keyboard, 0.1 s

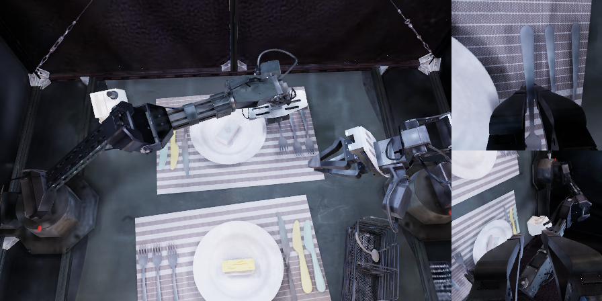R 153 622 262, -84 54 -2, -54 -84 -2, 20. L 127 890 517, 16 95 26, 98 -19 10, 4. Camera 933, -2 90 43, 100 2 0

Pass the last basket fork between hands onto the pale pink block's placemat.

L> d2 f8 x4
